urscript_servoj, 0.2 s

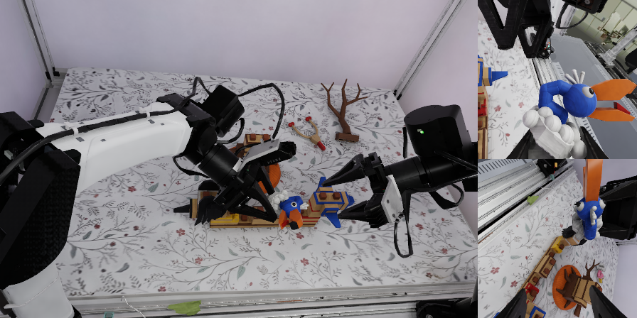R joints 51 75 61 -32 -30 -80, 171 -75 226, 4 78 -62, 61 47 63, 64. L joints -42 99 74 -46 66 42, 159 47 216, -51 -77 -38, -84 36 40, 43. Camera -122 206 699, 62 -18 -77, -10 -98 15
servoj([0.8939, 1.3164, 1.0728, -0.5664, -0.5161, -1.4030]) # right
rq_move(82) # right
servoj([-0.7285, 1.7245, 1.2965, -0.7996, 1.1563, 0.7304]) # left
rq_move(139) # left

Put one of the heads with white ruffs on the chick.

servoj([0.8409, 1.3287, 1.0961, -0.5021, -0.7003, -1.4764]) # right
rq_move(80) # right
servoj([-0.7287, 1.7058, 1.3039, -0.7883, 1.1442, 0.7374]) # left
rq_move(173) # left
